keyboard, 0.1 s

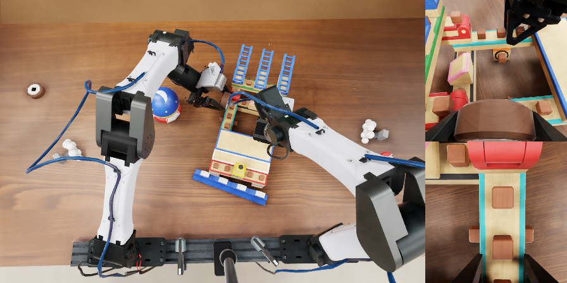R 172 729 260, 9 95 31, 97 0 -25, 31. L 34 681 340, 80 51 -31, -35 0 -94, 51. Camera 780, 0 95 30, 100 0 0

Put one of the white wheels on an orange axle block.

R> d2 r3 e1 x31 L> x41
